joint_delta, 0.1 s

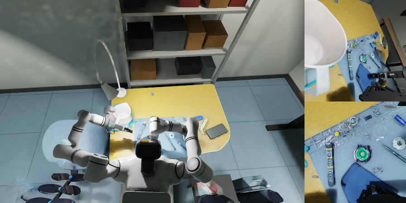R joints 73 106 -120 -101 -111 -109 294, 223 -31 42, 0 0 -100, -35 -94 0, 18. L joints -20 -77 86 97 72 90 -187, 270 123 140, 0 -76 -65, -36 -60 71, 4. Camera -152 -3 1195, 53 -1 -85, 3 -100 3

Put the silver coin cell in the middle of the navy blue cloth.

R512507465497502531527494 L500500500500500500500499
